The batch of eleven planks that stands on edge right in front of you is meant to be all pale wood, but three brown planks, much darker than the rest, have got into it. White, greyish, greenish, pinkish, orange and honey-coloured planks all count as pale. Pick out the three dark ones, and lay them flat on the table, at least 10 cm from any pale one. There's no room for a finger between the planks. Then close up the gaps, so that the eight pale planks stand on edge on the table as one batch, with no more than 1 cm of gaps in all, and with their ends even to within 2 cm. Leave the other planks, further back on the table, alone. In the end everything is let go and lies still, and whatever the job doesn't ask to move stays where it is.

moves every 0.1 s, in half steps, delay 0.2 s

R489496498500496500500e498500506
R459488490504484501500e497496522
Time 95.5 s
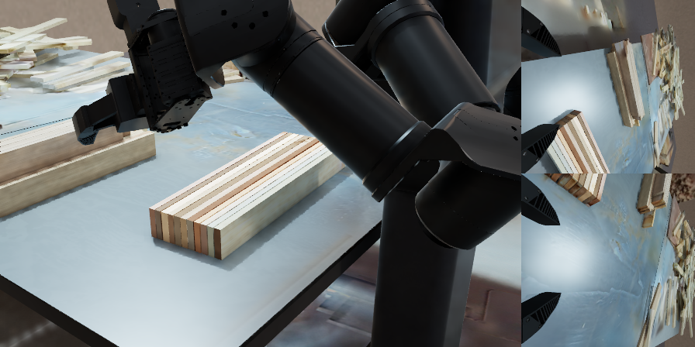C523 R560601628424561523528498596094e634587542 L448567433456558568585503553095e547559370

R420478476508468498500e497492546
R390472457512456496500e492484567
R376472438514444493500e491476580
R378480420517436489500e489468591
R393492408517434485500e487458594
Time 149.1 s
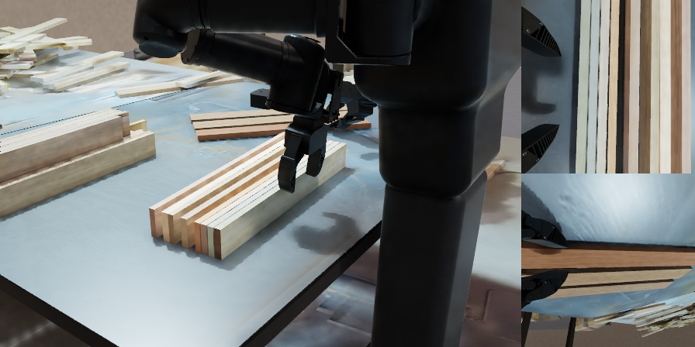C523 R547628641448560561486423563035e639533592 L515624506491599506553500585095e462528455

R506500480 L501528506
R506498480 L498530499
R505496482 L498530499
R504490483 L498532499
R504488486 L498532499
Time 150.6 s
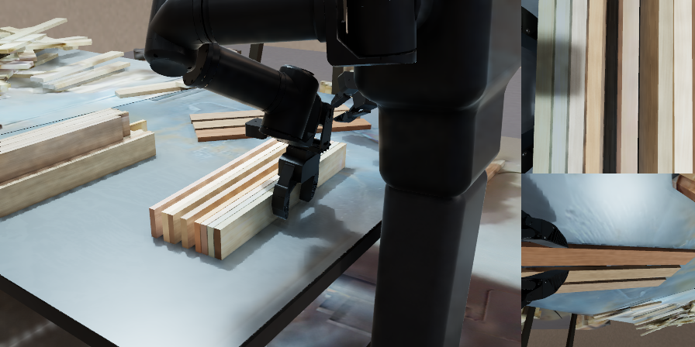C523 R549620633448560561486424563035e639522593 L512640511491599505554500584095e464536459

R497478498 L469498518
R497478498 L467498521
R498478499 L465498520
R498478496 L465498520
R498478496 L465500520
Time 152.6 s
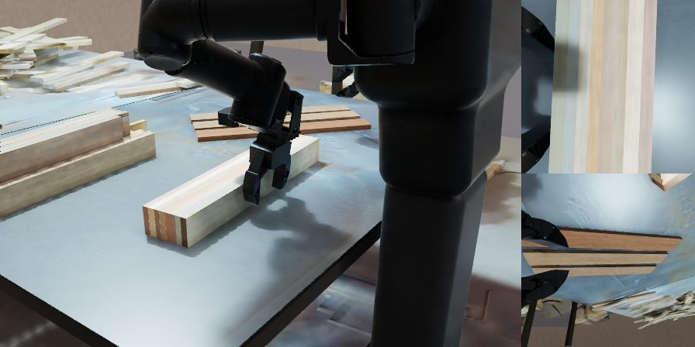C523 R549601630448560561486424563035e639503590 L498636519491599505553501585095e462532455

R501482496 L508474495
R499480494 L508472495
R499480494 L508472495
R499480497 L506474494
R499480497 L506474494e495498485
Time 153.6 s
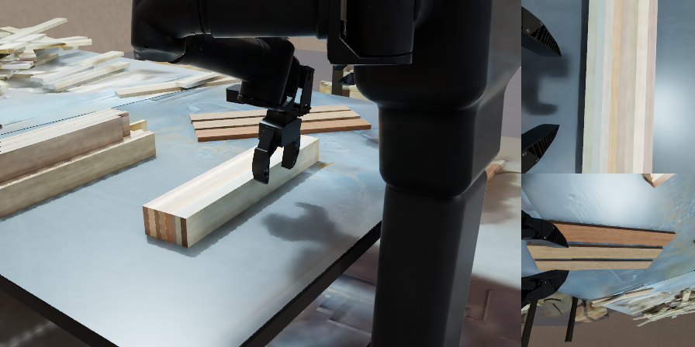C523 R550592629448560561486424563035e639494587 L503623517491599505553500585095e461529451

hold
hold
hold
hold
hold
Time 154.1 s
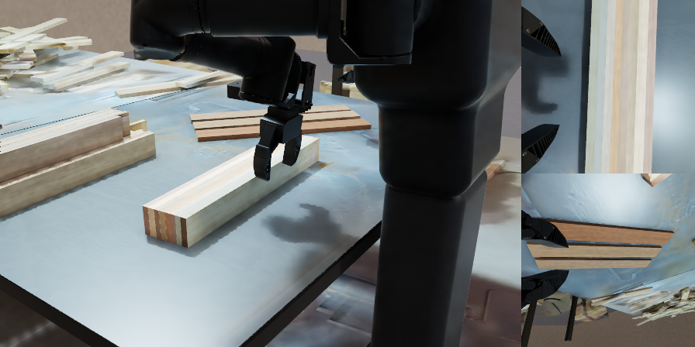C523 R549590629448560561486423563035e639493586 L503622516491599505553500585095e461528450

hold
hold
hold
hold
hold
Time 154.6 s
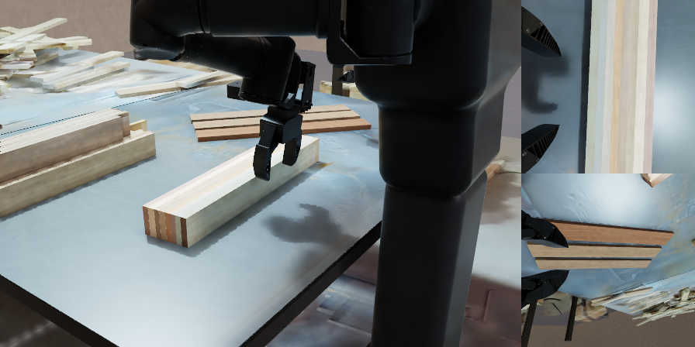C523 R549590629448560561486424563035e639493586 L503622516491599505553500585095e461528450

hold
hold
hold
hold
hold
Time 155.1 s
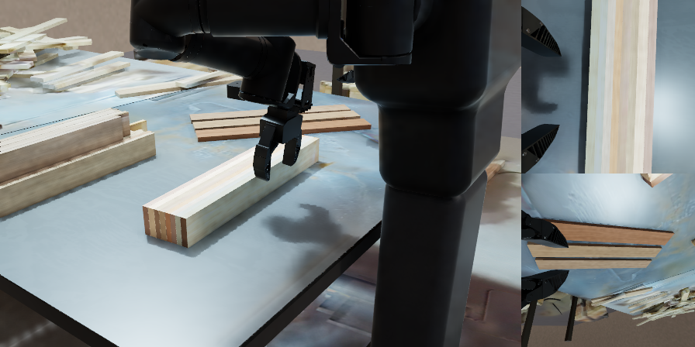C523 R549590629448560561486424563035e639493586 L503622516491599505553500585095e461528450

done
